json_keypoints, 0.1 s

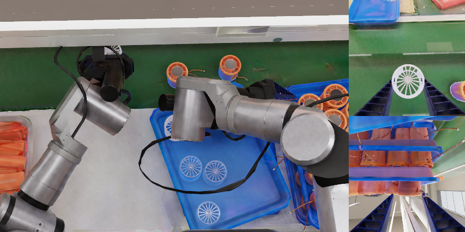R 420 -247 190, 10 -81 -58, 99 13 0, 57. L 595 177 122, 74 0 -67, 0 -100 0, 53. Camera 141 29 1126, 28 -1 -96, -2 -100 0
{"right": {"points": [408.0, -149.8, 259.2, 382.2, -252.0, 190.1, 458.7, -242.1, 189.9]}, "left": {"points": [506.6, 177.5, 202.4, 595.5, 141.0, 121.8, 595.5, 213.8, 121.7]}}

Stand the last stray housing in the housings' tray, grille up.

{"right": {"points": [395.0, -184.4, 314.8, 365.9, -267.1, 224.0, 443.6, -257.2, 223.9]}, "left": {"points": [469.5, 135.6, 226.8, 558.3, 104.1, 146.9, 559.7, 162.4, 146.8]}}
